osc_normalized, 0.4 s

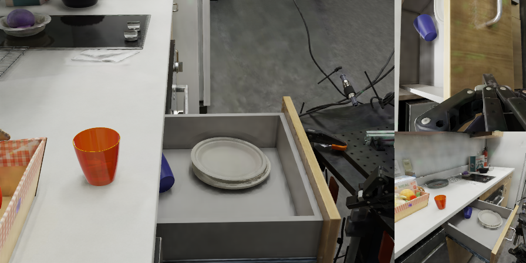R 283 133 136, 60 -59 -54, -56 17 -81, 1. Camera 774 715 713, -26 -81 -52, -95 31 0

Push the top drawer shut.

[0.218, -0.067, -0.041, -0.001, -0.010, -0.001, 0.97]
